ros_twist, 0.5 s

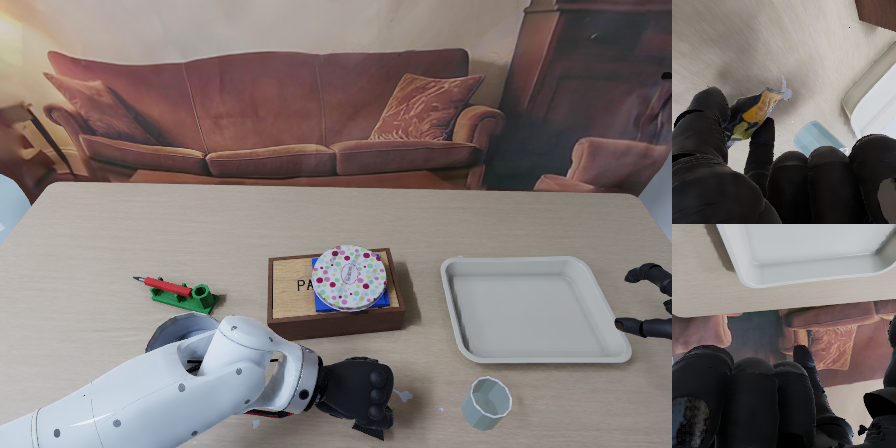R 378 -448 190, 47 62 -63, -85 52 -12, 66, tips -14 -109 197, -8 -190 202, -6 -136 119, 4 -134 105, 26 -135 103. L 300 -61 42, -1 -7 -100, -5 -100 7, 34, tips 12 129 194, 17 176 191, -1 143 106, 14 142 90, 39 133 86. Camera 89 -14 686, 69 0 -73, -1 -100 -1

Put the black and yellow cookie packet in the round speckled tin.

right_twist: {linear: {x: 0.021, y: 0.045, z: -0.011}, angular: {x: -0.03, y: 0.03, z: 0.10}}
right_gripper: {position: 0.061}
right_thumb: {thumb_x: 0.000, thumb_y: 0.000, thumb_z: 0.000}
right_index: {index_x: 0.000, index_y: 0.000, index_z: 0.000}
right_middle: {middle_x: 0.000, middle_y: 0.000, middle_z: 0.000}
right_ring: {ring_x: 0.000, ring_y: 0.000, ring_z: 0.000}
right_little: {little_x: 0.000, little_y: 0.000, little_z: 0.000}
left_twist: {linear: {x: 0.007, y: 0.030, z: 0.060}, angular: {x: 0.05, y: 0.00, z: -0.01}}
left_gripper: {position: 0.000}
left_thumb: {thumb_x: 0.000, thumb_y: 0.000, thumb_z: 0.000}
left_index: {index_x: 0.000, index_y: 0.000, index_z: 0.000}
left_middle: {middle_x: 0.000, middle_y: 0.000, middle_z: 0.000}
left_ring: {ring_x: 0.000, ring_y: 0.000, ring_z: 0.000}
left_little: {little_x: 0.000, little_y: 0.000, little_z: 0.000}
